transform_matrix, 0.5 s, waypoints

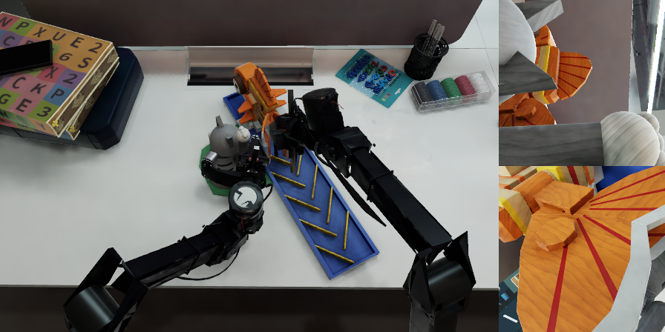R 499 -27 175, 53 59 -61, -73 -5 -68, 0. L 455 6 199, 100 -8 -4, 3 -13 99, 0. Camera 5 1 938, 47 2 -88, 0 -100 -2
right matrix: 0.426 -0.733 0.530 0.499 -0.809 -0.048 0.585 -0.027 -0.404 -0.678 -0.614 0.175; gripper: 0.000
left matrix: 0.080 0.029 0.996 0.455 0.988 -0.131 -0.075 0.006 0.129 0.991 -0.039 0.199; gripper: 0.000

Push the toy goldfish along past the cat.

right matrix: 0.431 -0.730 0.531 0.506 -0.803 -0.042 0.595 -0.006 -0.412 -0.683 -0.604 0.177
left matrix: 0.085 0.033 0.996 0.455 0.989 -0.128 -0.080 0.006 0.124 0.991 -0.043 0.199
